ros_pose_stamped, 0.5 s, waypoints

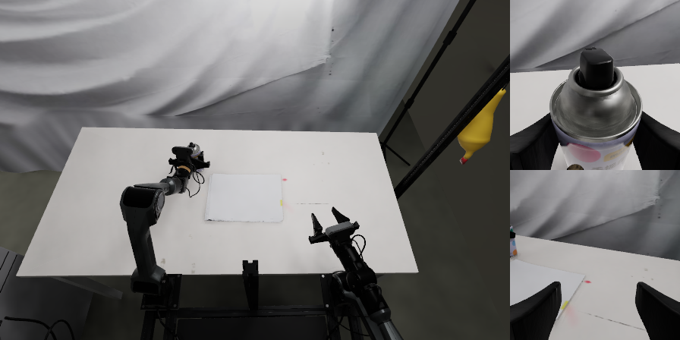R 197 -245 192, 95 27 -17, 28 -96 1, 67. L 524 236 99, 92 -11 -38, -12 -99 -1, 60. Camera -172 -18 1039, 54 0 -84, -1 -100 -1
right_pose: {position: {x: 0.1972, y: -0.2447, z: 0.1918}, orientation: {x: -0.757, y: -0.113, z: -0.638, w: 0.085}}
right_gripper: {position: 0.0667}
left_pose: {position: {x: 0.5241, y: 0.2363, z: 0.0994}, orientation: {x: 0.830, y: -0.053, z: 0.555, w: 0.030}}
left_gripper: {position: 0.0601}

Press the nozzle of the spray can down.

right_pose: {position: {x: 0.2508, y: -0.1387, z: 0.2489}, orientation: {x: -0.731, y: -0.239, z: -0.607, w: 0.198}}
right_gripper: {position: 0.0000}
left_pose: {position: {x: 0.4704, y: 0.1644, z: 0.1954}, orientation: {x: 0.807, y: -0.146, z: 0.564, w: 0.101}}
left_gripper: {position: 0.0446}
